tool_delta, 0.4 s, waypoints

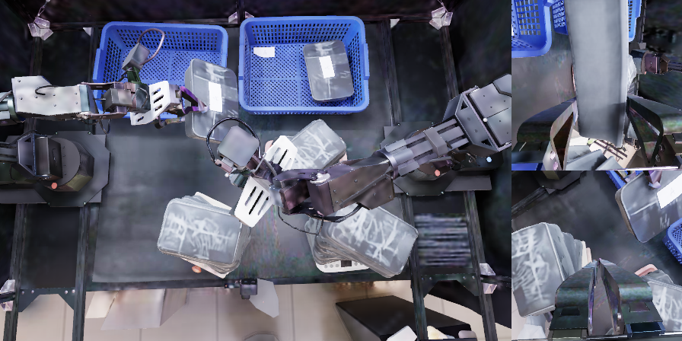R -36 628 119, -58 77 28, 51 8 85, 0. L -123 700 266, 73 66 19, 67 -74 2, 49. Camera 952, 1 98 20, 100 -1 0

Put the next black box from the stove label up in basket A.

R477445495507508494500 L577538617513502478457
